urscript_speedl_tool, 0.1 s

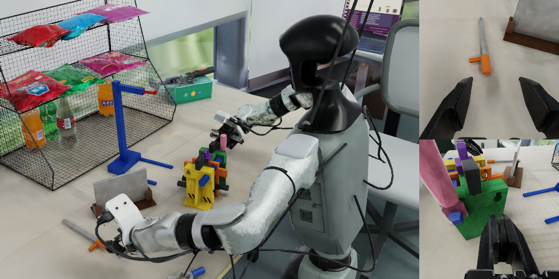R 4 639 1056, -62 35 -70, -75 0 67, 3. L -193 662 755, -55 58 60, 69 -9 71, 57. Camera 710, 0 49 87, 100 0 0

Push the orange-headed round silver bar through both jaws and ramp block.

speedl(in_tool([0.000, 0.000, 0.000, 0.00, 0.00, 0.00]), a=5) # right
rq_move(247) # right
speedl(in_tool([-0.007, -0.019, 0.014, 0.22, -0.05, -0.22]), a=5) # left
rq_move(75) # left
